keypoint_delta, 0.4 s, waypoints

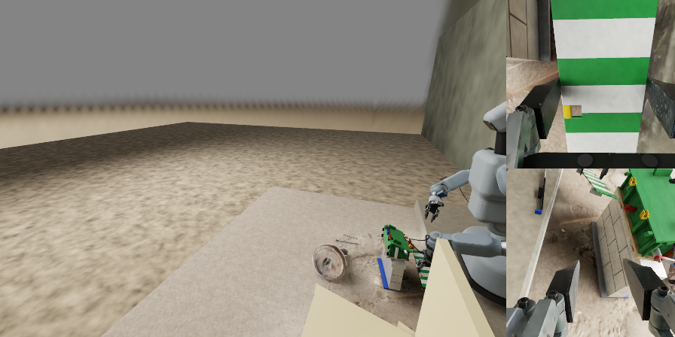R 1271 869 1664, -56 53 -63, -82 -46 34, 40. L 1032 1033 1291, 13 95 29, 96 -4 -29, 67. Camera 1219, 0 28 96, 100 0 0

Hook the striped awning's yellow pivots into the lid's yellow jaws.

R494486449510530531524513485 L566458608488477553566483524
